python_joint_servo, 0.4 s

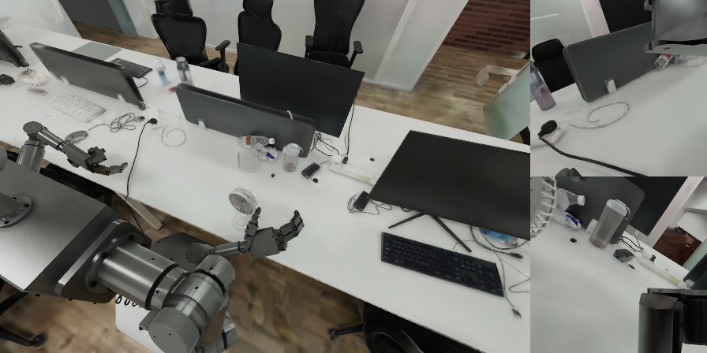R joints -120 89 -144 114 49 106 136, 354 -442 173, 94 19 -29, -16 98 13, 124, tips -61 -28 152, -103 -170 146, -78 -190 142, -6 -90 64. L joints -81 -45 -127 89 -112 -124 -11, 365 431 147, 92 2 -39, 2 -100 -1, 129, tips -62 47 147, -95 192 126, -74 219 119, -11 105 32. Camera 15 -537 940, 54 22 -81, 38 -92 1
right.servo_j([-2.091, 1.545, -2.512, 1.986, 0.856, 1.855, 2.371])
right.gripper.move(0.124)
right.move_thumb(-0.061, -0.028, 0.152)
right.move_index(-0.103, -0.170, 0.146)
right.move_middle(-0.078, -0.190, 0.142)
right.move_ring(-0.006, -0.090, 0.064)
left.servo_j([-1.411, -0.792, -2.220, 1.554, -1.955, -2.158, -0.190])
left.gripper.move(0.129)
left.move_thumb(-0.062, 0.047, 0.147)
left.move_index(-0.095, 0.192, 0.126)
left.move_middle(-0.074, 0.219, 0.119)
left.move_ring(-0.011, 0.105, 0.032)

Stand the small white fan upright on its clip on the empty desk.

right.servo_j([-2.220, 1.137, -2.509, 2.110, 0.833, 1.681, 2.517])
right.move_thumb(-0.060, -0.028, 0.152)
right.move_middle(-0.079, -0.190, 0.142)
